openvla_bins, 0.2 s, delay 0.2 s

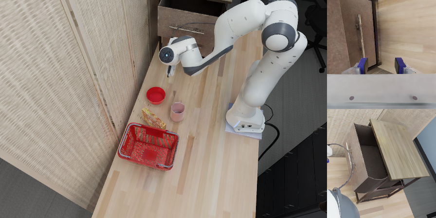R 73 -289 1312, 21 -18 96, -24 94 23, 51. Camera 1226, 0 -53 -85

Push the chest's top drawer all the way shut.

134 116 137 143 132 124 159
